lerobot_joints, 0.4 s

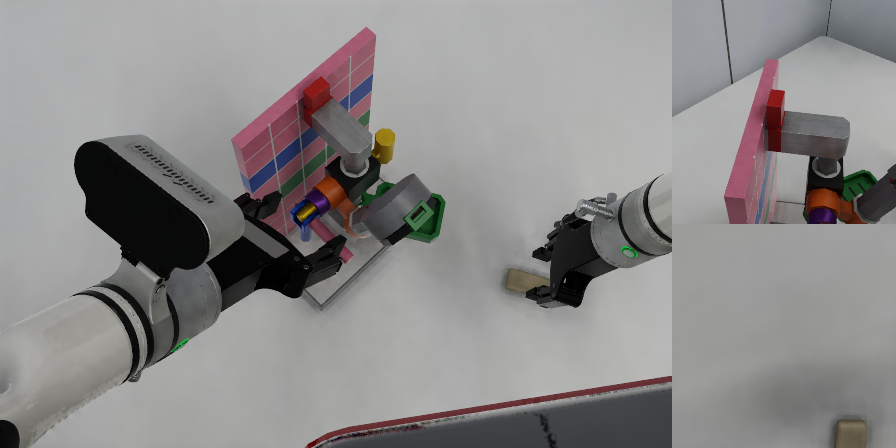R joints 40 82 -155 -75 75 39 154, 310 -194 42, 10 23 -97, -92 38 0, 37. L joints -6 -107 112 122 -39 -63 10, 326 49 233, 48 -57 -67, -72 -69 7, 58. Camera 100 55 831, 35 -6 -93, -16 -99 0
{"right_j1.pos": 39.7, "right_j2.pos": 81.7, "right_j3.pos": -155.3, "right_j4.pos": -75.3, "right_j5.pos": 74.7, "right_j6.pos": 39.5, "right_j7.pos": 153.9, "right_grip.pos": 60, "left_j1.pos": -6.4, "left_j2.pos": -106.7, "left_j3.pos": 112.1, "left_j4.pos": 121.7, "left_j5.pos": -39.2, "left_j6.pos": -62.6, "left_j7.pos": 9.5, "left_grip.pos": 93}

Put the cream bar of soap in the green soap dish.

{"right_j1.pos": 39.4, "right_j2.pos": 83.7, "right_j3.pos": -155.6, "right_j4.pos": -72.5, "right_j5.pos": 75.0, "right_j6.pos": 38.6, "right_j7.pos": 152.6, "right_grip.pos": 61, "left_j1.pos": -6.4, "left_j2.pos": -106.7, "left_j3.pos": 112.1, "left_j4.pos": 121.7, "left_j5.pos": -39.2, "left_j6.pos": -62.6, "left_j7.pos": 9.5, "left_grip.pos": 95}
